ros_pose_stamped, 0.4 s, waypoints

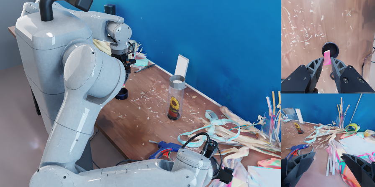R 250 -410 122, 74 30 -60, 35 -94 -2, 79. L 326 216 66, 0 0 -100, -99 11 0, 19. Camera -293 -807 827, 48 67 -57, 81 -58 0
right_pose: {position: {x: 0.2501, y: -0.4096, z: 0.1220}, orientation: {x: -0.880, y: -0.156, z: -0.438, w: 0.091}}
right_gripper: {position: 0.0788}
left_pose: {position: {x: 0.3258, y: 0.2157, z: 0.0662}, orientation: {x: 0.665, y: -0.747, z: 0.001, w: 0.002}}
left_gripper: {position: 0.0190}

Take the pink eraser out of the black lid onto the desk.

left_pose: {position: {x: 0.3949, y: 0.2585, z: 0.0584}, orientation: {x: 0.667, y: -0.745, z: 0.003, w: 0.000}}
left_gripper: {position: 0.0141}
